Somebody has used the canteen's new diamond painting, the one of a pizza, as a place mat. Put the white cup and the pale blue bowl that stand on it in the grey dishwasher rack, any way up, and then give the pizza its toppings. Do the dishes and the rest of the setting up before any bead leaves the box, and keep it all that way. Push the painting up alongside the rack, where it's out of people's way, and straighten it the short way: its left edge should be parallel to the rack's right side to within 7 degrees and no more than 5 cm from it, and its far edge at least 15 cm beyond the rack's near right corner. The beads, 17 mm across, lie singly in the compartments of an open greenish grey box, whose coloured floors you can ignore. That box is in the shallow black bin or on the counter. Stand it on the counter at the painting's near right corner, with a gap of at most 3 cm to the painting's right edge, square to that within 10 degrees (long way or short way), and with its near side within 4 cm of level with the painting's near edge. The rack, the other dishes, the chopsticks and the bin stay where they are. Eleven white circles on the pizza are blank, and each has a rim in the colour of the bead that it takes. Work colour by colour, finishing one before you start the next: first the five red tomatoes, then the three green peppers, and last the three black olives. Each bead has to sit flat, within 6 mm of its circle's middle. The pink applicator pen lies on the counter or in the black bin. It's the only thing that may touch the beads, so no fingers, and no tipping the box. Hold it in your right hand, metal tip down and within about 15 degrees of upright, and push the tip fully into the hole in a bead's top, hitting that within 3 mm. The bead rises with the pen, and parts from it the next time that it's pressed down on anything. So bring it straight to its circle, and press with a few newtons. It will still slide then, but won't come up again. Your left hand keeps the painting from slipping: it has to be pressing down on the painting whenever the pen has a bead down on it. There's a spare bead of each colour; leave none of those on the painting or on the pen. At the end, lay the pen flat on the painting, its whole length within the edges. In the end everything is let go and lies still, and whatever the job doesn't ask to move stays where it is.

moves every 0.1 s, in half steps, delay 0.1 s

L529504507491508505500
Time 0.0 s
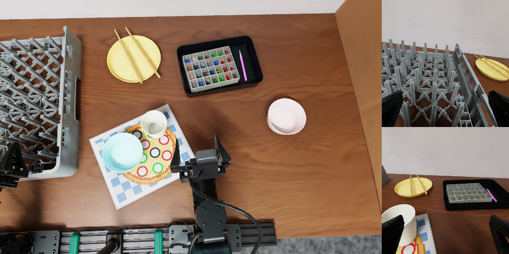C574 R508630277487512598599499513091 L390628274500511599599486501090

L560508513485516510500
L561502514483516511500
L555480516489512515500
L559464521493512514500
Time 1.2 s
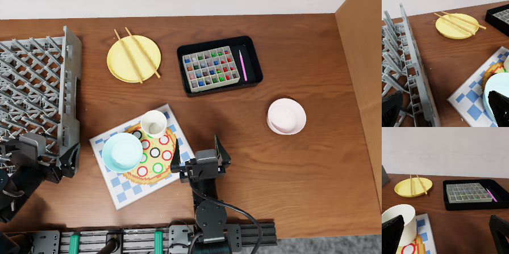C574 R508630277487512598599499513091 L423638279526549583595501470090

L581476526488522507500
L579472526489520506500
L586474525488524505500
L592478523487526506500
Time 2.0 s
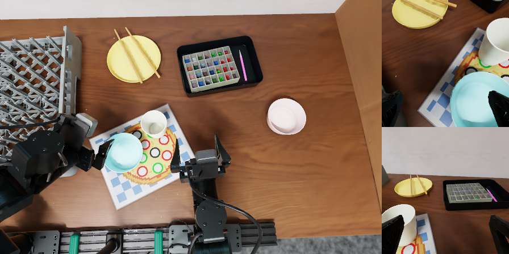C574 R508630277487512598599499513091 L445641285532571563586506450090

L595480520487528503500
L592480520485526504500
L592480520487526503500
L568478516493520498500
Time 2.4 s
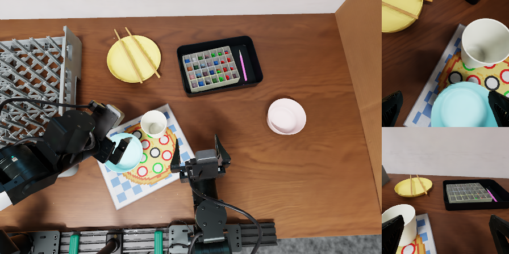C574 R508630277487512598599499513091 L457643287533580550580505440090

L560480513495518497500
L554480512495516497500
L557482512495516497500
L550482510496514498500
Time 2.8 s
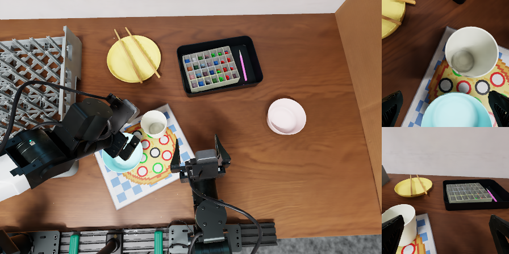C574 R508630277487512598599499513091 L465643289534584542575503434090

L546482508497512497500
L542482510497512497500
L539482509497510497500
L539482509499510496500
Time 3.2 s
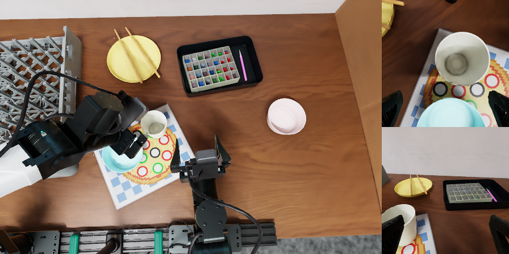C574 R508630277487512598599499513091 L468644289534586538572502431090

L539482509499510496500
L535482507499510496500
L529482507501508494500
L525482505503506495500
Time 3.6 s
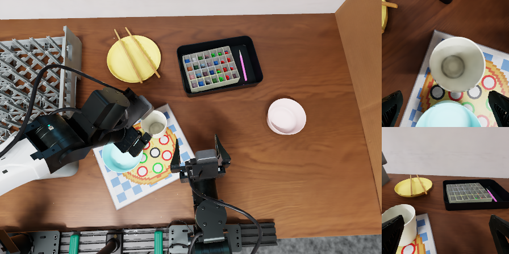C574 R508630277487512598599499513091 L471644290535587535570501429090

L522482505503504495500
L521482506503504495500
L519482507503504495500
L517486504
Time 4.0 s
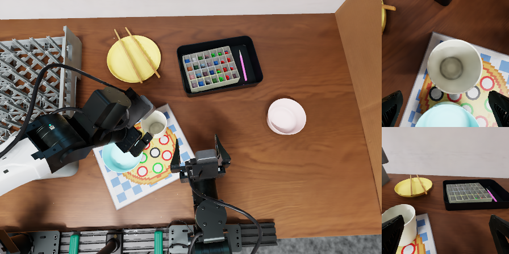C574 R508630277487512598599499513091 L472643290535587535570501428090

L513492503
L507496502
hold
hold
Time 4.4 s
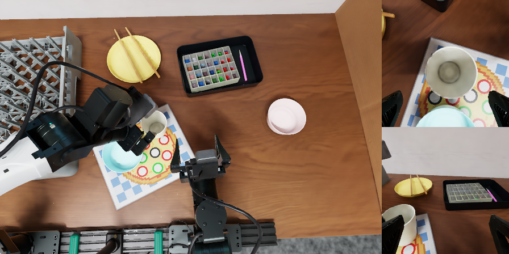C574 R508630277487512598599499513091 L474642290537586535569500427090

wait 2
L511520504
L524538506500502500500
L526554509
L518554509
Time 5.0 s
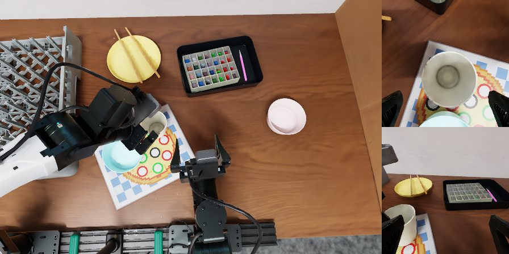C574 R508630277487512598599499513091 L476645291538585535568500427090

L512544508
L505528503
L504526502
L503524503
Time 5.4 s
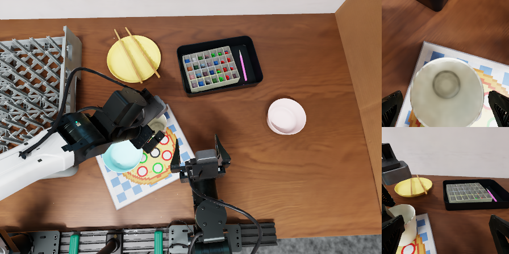C574 R508630277487512598599499513091 L479651293538586535568500426090

L503526503
L501526502
L501524502
L501524502
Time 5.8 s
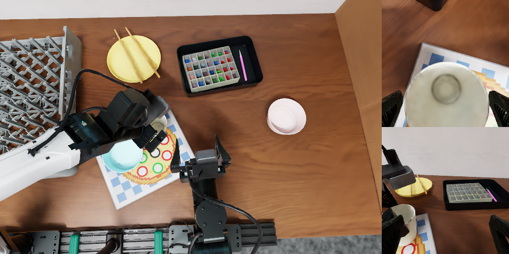C574 R508630277487512598599499513091 L480654294538586535568500426090

L501526502
L500520500
L499514498
L497508497
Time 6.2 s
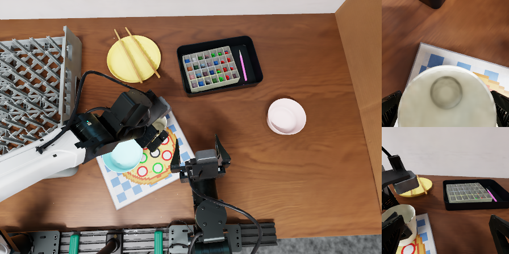C574 R508630277487512598599499513091 L481656295538586535568500426090

L497506497
L497508497
L497506497
L496508498
L495508497
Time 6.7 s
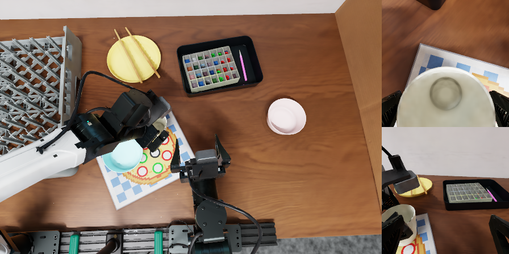C574 R508630277487512598599499513091 L481656295538585535567500426090

L495508497
L495508497
L495508497
L495508497
L496506498
L497504500
hold
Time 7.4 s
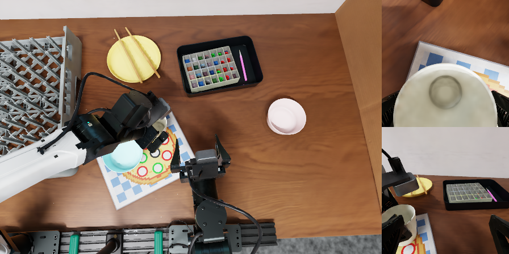C574 R508630277487512598599499513091 L481657294538586534567500426090

hold
L500500500500500500475
L500500500500500500475
L500502500500500500488
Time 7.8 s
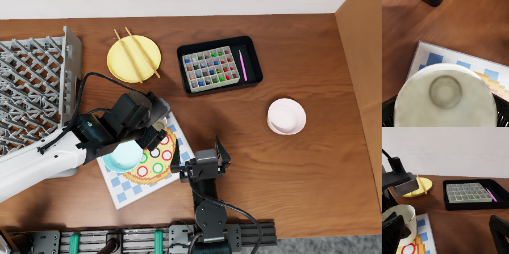C574 R508630277487512598599499513091 L481657294538586534568500426076

L500500500500500500493
L500502500500500500493
L500500500500500500493
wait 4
L504474505
L508448509502500496490
L491422510503496497490
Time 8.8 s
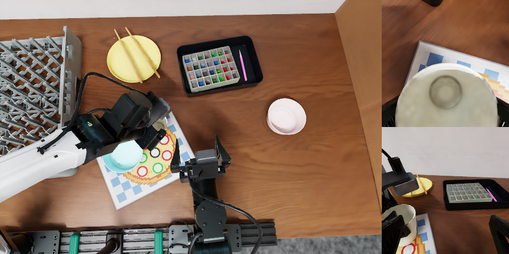C574 R508630277487512598599499513091 L480657294537586534568500426073

L475398513503492497490
L455386524508486494504
L445378540513480487500
L434382549516476484490
